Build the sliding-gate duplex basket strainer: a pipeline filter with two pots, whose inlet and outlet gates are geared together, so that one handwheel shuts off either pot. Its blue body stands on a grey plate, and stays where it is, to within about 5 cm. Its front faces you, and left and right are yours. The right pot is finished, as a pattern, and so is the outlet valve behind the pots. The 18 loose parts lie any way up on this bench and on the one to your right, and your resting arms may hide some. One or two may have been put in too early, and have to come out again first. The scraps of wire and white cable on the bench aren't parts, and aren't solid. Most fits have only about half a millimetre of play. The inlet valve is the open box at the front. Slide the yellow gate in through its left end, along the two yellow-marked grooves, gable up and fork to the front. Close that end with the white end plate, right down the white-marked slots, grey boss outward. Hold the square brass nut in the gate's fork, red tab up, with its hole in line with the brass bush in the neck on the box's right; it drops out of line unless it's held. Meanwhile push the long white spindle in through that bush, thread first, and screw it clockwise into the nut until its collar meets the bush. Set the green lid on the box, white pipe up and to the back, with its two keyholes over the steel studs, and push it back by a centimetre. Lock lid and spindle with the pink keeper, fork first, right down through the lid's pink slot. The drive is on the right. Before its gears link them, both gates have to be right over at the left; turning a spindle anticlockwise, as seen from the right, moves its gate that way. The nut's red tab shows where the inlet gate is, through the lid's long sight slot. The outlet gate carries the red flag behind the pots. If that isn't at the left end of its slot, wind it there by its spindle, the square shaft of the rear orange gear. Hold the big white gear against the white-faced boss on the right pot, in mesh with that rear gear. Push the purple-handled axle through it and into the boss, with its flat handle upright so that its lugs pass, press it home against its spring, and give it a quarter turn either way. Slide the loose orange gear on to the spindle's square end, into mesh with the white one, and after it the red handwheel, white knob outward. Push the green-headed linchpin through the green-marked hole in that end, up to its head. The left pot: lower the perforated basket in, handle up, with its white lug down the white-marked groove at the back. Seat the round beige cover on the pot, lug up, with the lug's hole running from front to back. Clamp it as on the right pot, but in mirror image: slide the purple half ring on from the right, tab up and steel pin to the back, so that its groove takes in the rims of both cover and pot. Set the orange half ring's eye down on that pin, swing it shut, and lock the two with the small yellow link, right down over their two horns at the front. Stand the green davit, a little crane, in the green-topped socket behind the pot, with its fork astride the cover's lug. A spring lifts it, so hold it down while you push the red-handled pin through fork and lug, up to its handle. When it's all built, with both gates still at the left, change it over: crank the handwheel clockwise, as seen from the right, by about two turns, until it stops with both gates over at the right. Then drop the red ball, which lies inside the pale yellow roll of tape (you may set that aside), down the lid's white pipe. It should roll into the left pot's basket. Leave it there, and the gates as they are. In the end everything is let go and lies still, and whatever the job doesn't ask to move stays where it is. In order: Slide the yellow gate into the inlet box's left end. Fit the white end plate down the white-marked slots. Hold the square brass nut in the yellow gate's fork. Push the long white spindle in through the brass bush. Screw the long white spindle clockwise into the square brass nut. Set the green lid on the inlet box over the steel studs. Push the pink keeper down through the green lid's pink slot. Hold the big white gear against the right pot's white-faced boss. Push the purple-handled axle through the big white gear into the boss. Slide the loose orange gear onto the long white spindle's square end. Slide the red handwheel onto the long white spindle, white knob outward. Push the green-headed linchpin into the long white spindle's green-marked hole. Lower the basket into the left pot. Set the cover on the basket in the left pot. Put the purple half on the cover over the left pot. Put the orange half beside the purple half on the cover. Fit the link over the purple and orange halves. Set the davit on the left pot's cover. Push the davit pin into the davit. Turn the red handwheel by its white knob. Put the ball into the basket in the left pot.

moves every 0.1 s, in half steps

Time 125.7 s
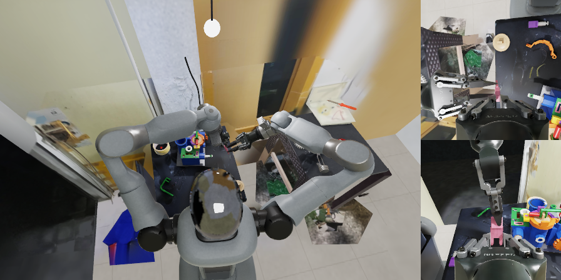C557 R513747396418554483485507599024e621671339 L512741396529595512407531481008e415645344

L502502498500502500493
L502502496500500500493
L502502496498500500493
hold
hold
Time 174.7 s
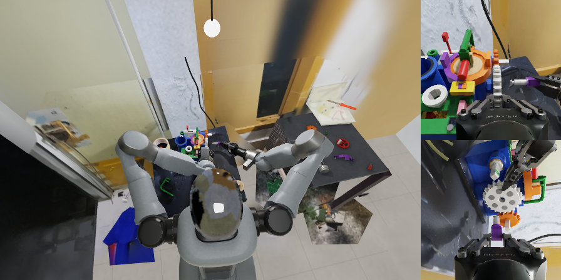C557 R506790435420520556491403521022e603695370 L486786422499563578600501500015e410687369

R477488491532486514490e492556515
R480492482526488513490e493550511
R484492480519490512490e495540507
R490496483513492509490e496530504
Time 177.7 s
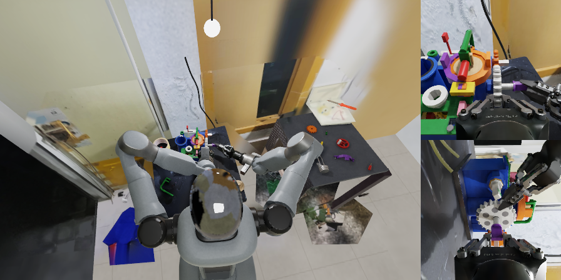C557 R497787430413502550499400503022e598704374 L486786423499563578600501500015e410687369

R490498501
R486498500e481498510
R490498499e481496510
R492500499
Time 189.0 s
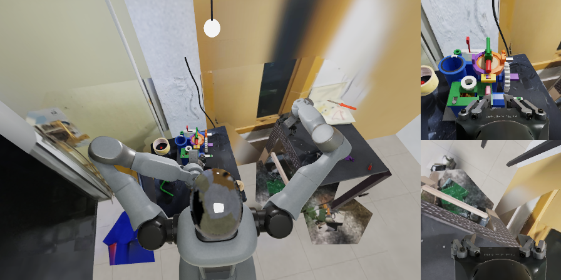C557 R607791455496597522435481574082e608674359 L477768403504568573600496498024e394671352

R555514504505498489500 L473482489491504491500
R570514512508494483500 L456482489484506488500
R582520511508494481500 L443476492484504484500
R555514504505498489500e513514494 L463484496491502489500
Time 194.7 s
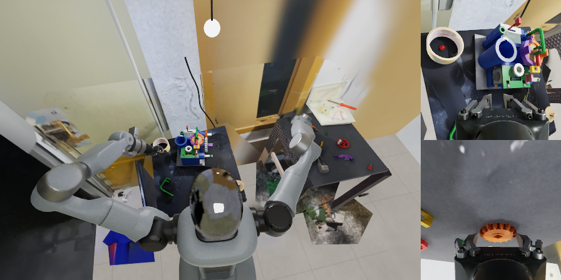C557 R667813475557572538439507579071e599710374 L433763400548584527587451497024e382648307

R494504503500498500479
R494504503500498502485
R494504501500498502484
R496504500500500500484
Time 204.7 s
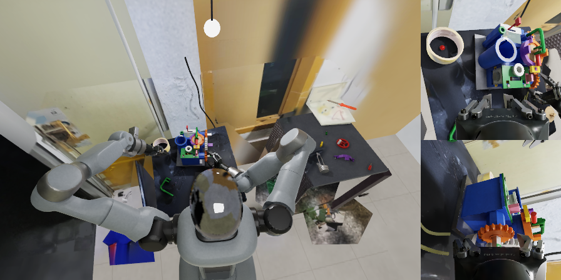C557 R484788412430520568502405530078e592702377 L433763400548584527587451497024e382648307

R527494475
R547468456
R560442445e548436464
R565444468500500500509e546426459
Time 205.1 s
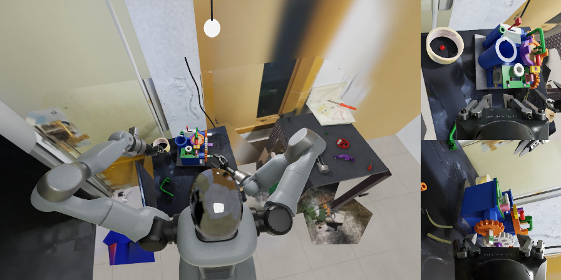C557 R493780404429520568502405530079e599695372 L433763400548584527587451497024e382648307

R564458495498500500509
R562468511500502498507
R566478513500504500500
R572488514498504502500
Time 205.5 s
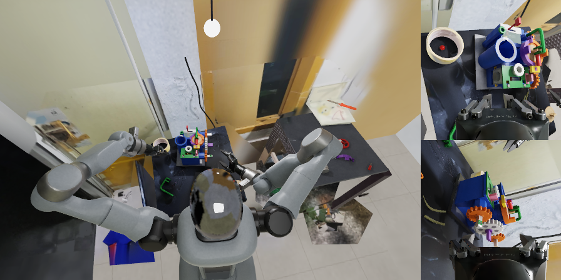C557 R506775405430520568503405531087e607684364 L433763400548584527587451497024e382648307

R568496514498506502500
R571498518497518508500
R574498516494528517500
R547502507495518513500
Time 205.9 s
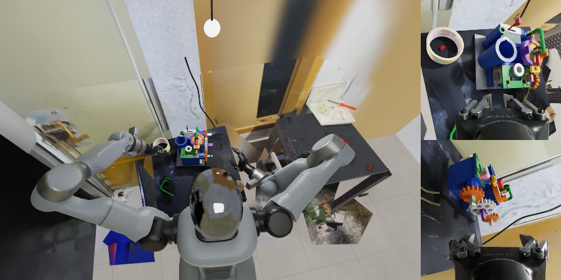C557 R518774408437517575513406532087e614684357 L433763400548584527587451497024e382648307

R545504505495516511500
R562502511494522515500
R557506508493520513500
R555504508495520513500e541524455
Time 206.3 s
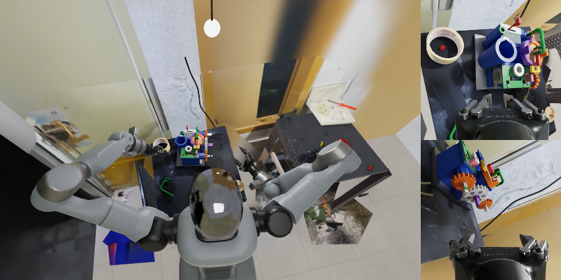C557 R528774409445515582525409533087e620688351 L433763400548584527587451497024e382648307

R566504513496522515500e546528444
R562504511493520513500
R564506511495520513500
R568504512496522515500
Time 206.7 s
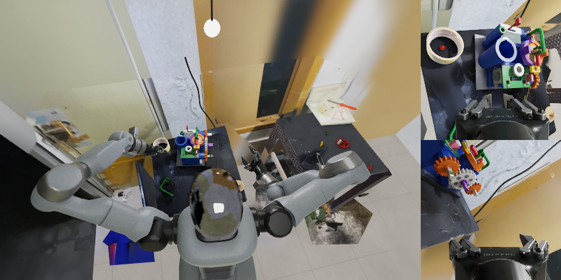C557 R543775412458513590540414531087e628692340 L433763400548584527587451497024e382648307

R570508512493520513500
R568504512495520513500e529514440
R572504514495522513500e531518438
R574506514496522515500
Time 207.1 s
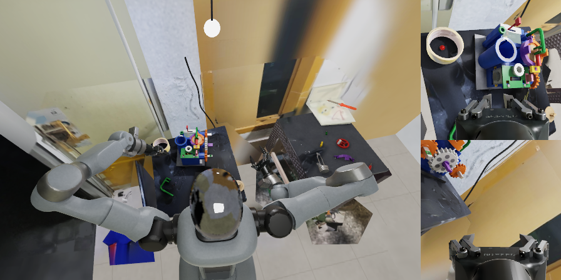C557 R557776414470513595553420528087e634695330 L433763400548584527587451497024e382648307

R572506514498520514500
R576508513495520513500
R576508513495520513500
R572504514495520513500
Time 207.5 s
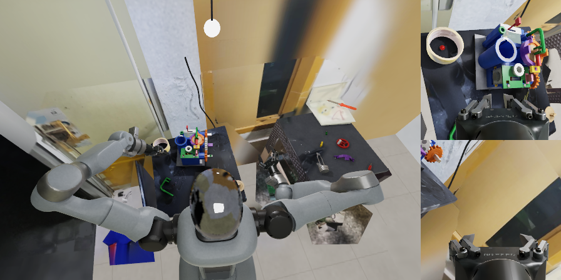C557 R572778417483514598564427522087e636695323 L433763400548584527587451497024e382648307

R574508514495520513500
R572506514497518512500
R574508514495518513500
R572508514495520511500
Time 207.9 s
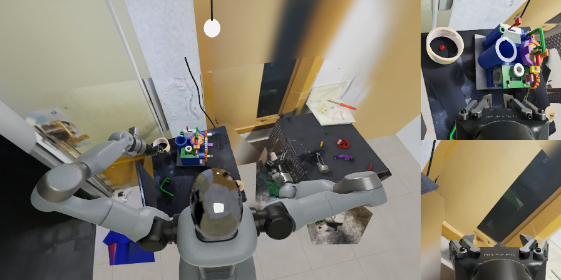C557 R587780419496517599574434514087e636693321 L433763400548584527587451497024e382648307

R570506514497518510500
R570506512497518512500
R572508514495518511500
R570508514495518511500
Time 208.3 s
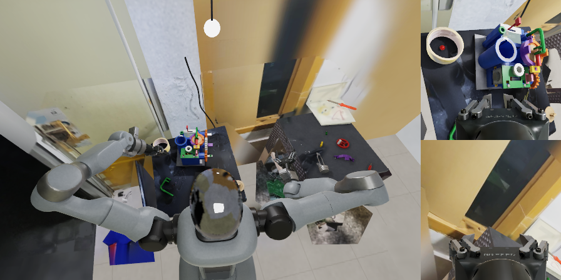C557 R602782422508520598581441505087e636690321 L433763400548584527587451497024e382648307

R572506514497518510500
R572506514497518512500
R572508514495518513500
R570506514495518511500
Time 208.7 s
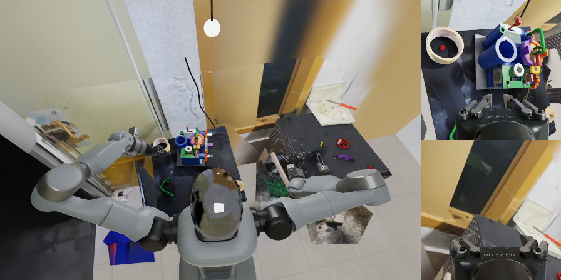C557 R617785424520525595586449495087e635687320 L433763400548584527587451497024e382648307

R570506514497518510500
R570506516497518512500
R572508516497518512500
R572504516497518512500
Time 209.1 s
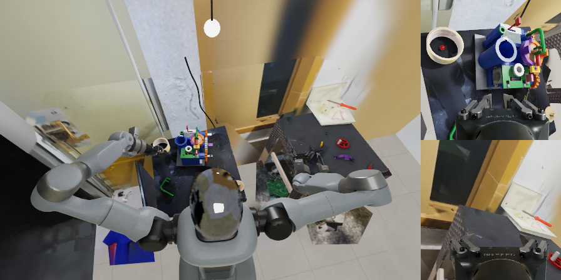C557 R632787426530531590589457485087e635686319 L433763400548584527587451497024e382648307

R574506514497520512500
R572506514497520510500
R572508514497520512500
R570506516497518512500
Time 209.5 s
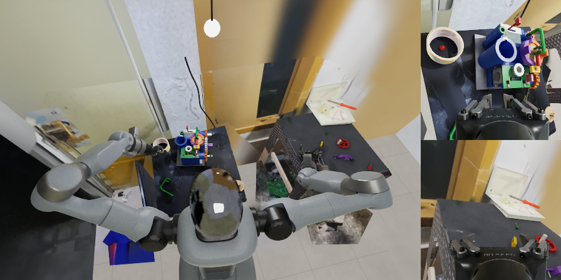C557 R646790428540537584590465473087e636687317 L433763400548584527587451497024e382648307

R572506516497520512500
R572506516498522514500
R568506516498520514500
R570504516497520512500
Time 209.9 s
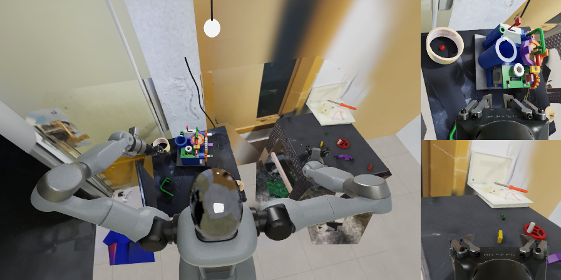C557 R660792430548545576588473461087e637691314 L433763400548584527587451497024e382648307

R572506516496522515500
R564506515497520512500
R566508513497520512500
R572514510496524517500
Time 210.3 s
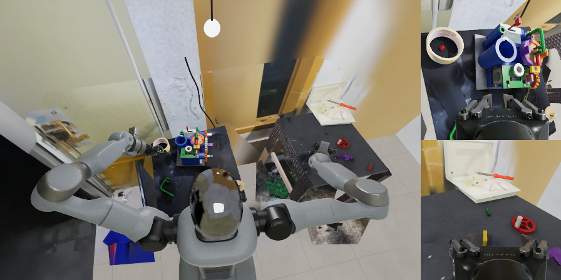C557 R672794432553552568584479451087e639697312 L433763400548584527587451497024e382648307

R561508509497520512500
R560508511497522512500
R565514509494524515500
R552502514495516509500
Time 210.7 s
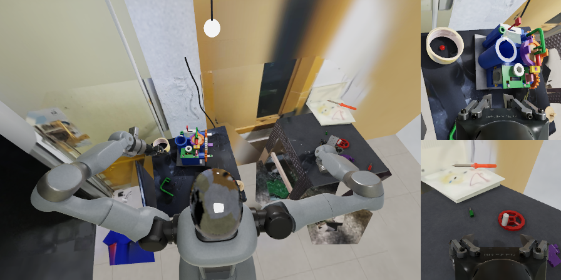C557 R685797434557561555576487436087e637696321 L433763400548584527587451497024e382648307

R549504508497516508500
R545510505495518511500
R545504509497516508500
R531500508499510506500
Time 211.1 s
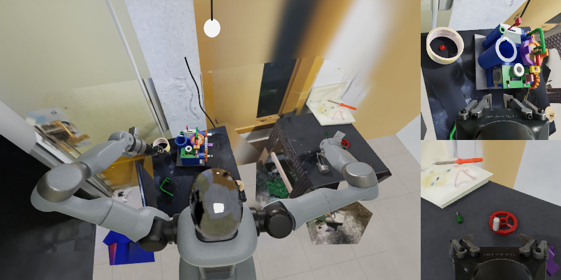C557 R692799435558566548570491429087e634695328 L433763400548584527587451497024e382648307

R527502503496510504500
R523504503497510506500
R521500506498510504500
R521500504500508502500
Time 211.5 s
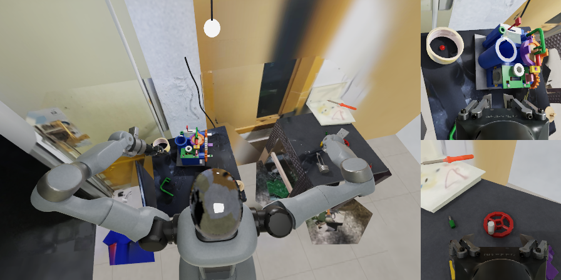C557 R697800436558570542564492424087e632695333 L433763400548584527587451497024e382648307

R516502502498506502500
R514502500498506504500
R513500505498506504500
R513500505498506504500
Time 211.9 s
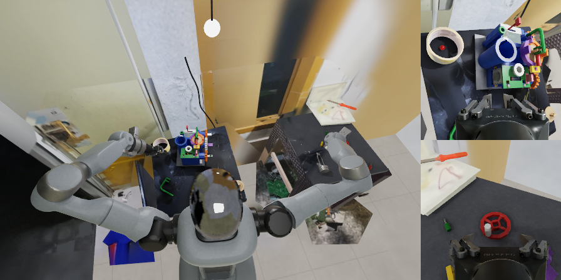C557 R699801436558573538561493421087e631696336 L433763400548584527587451497024e382648307

R510500503
R508500501
hold
hold
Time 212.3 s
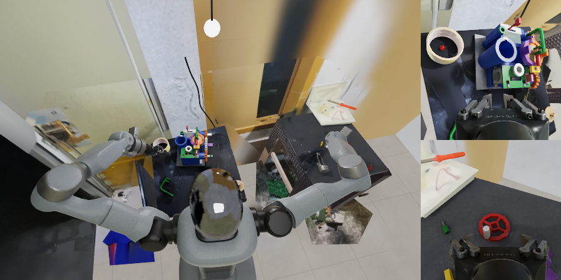C557 R700801436558573537560493420087e630697338 L433763400548584527587451497024e382648307

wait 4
R514520515
R529542529502500500500
R528530517
R527520507
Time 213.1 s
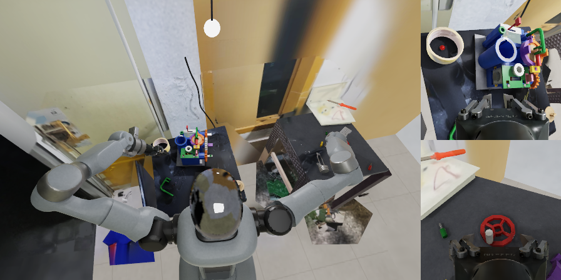C557 R704807440557573538560494420087e628701344 L433763400548584527587451497024e382648307

R526522513e494538517
R519520512e495538511
R515512504
R510506503
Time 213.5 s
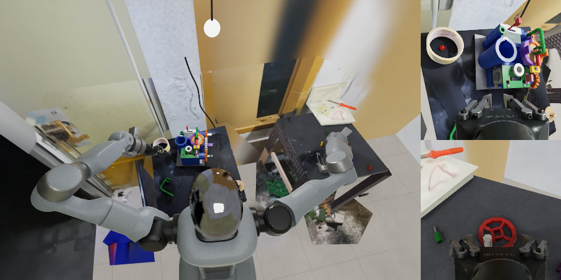C557 R707810442558572538560494420087e626707347 L433763400548584527587451497024e382648307

R506504503
R504504502
hold
R500500500500500500470
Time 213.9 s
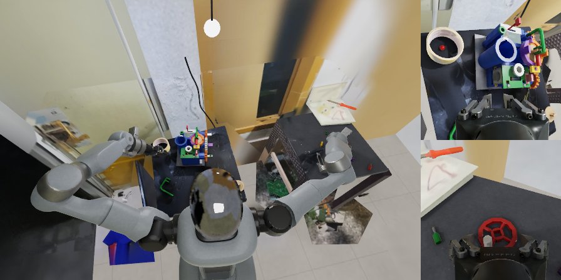C557 R707811442558572538560494420083e626708348 L433763400548584527587451497024e382648307

R502500500500500500470
R502500500500500500479
R500500500500500500486
R500500500500500500486
R500500500500500500486
R500490500
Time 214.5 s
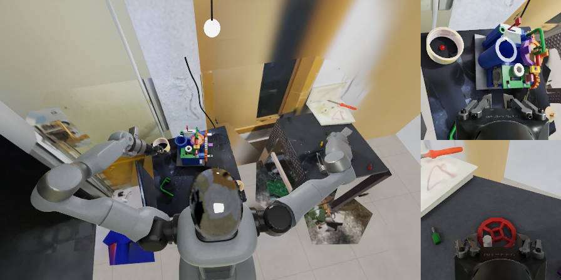C557 R707811443558572538560494420073e626707347 L433763400548584527587451497024e382648307

R500482500
R502444500e520476467
R504412496e527464453
R500434504
